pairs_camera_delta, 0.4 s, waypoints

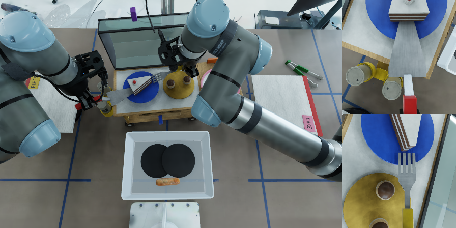R 46 -173 673, -9 8 99, -38 -92 4, 15. L -263 -42 622, 0 35 94, 45 83 -31, 17. Camera 811, 0 -35 -94

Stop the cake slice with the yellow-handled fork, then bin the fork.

R: position x=-1 y=+1 z=+0 rotation rx=-0.2 ry=-0.1 rz=+0.0 grip=-14 | L: position x=+26 y=-12 z=+6 rotation rx=-0.1 ry=-0.1 rz=+0.1 grip=-16
